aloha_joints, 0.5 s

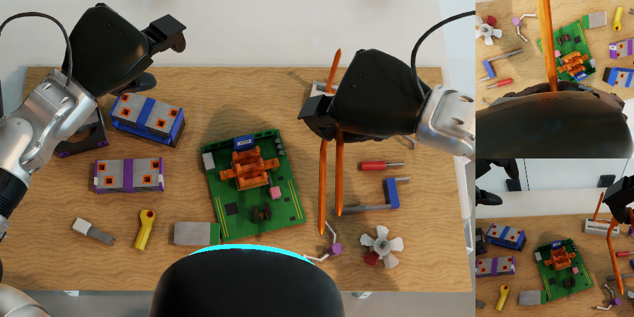R joints -55 -62 43 10 -14 -44 15, 306 -81 223, -4 25 -97, 9 96 25, 0, tips -29 83 130, -25 88 123, -56 40 57. L joints -42 62 -40 8 21 -14 12, 379 129 224, 41 -39 -82, 56 -60 57, 41, tips 4 58 133, 6 108 136, 43 42 57. Camera 0 0 859, 38 4 -92, 9 -100 -1
[-0.738, 1.087, -0.690, 0.144, 0.375, -0.249, 0.208, 0.43, 0.004, 0.058, 0.133, 0.006, 0.108, 0.136, 0.043, 0.042, 0.057, -0.959, -1.086, 0.747, 0.167, -0.247, -0.766, 0.253, 0.00, -0.029, 0.083, 0.130, -0.025, 0.088, 0.123, -0.056, 0.040, 0.057]

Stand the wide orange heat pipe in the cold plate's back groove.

[-0.738, 1.087, -0.690, 0.144, 0.375, -0.249, 0.208, 0.49, 0.004, 0.059, 0.133, 0.006, 0.108, 0.136, 0.043, 0.042, 0.057, -0.838, -1.082, 0.823, 0.129, 0.139, -0.697, 0.341, 0.00, -0.029, 0.083, 0.130, -0.025, 0.089, 0.123, -0.056, 0.040, 0.057]
